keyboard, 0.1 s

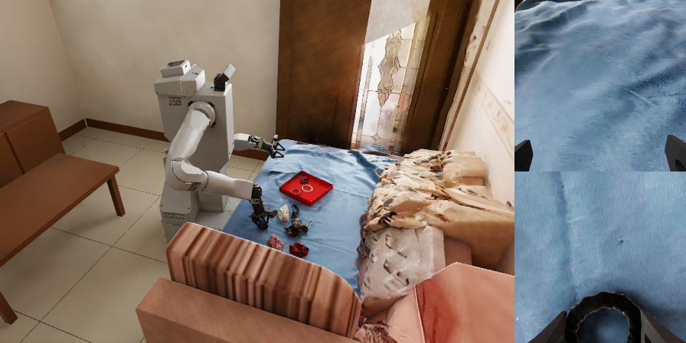R 36 1283 1358, 26 95 -17, -56 0 -83, 49. L 178 1229 2024, 93 34 -13, -15 2 -99, 89. Base. Camera 1302, 0 56 83, 100 0 0

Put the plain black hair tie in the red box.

R> d3 r10 x6
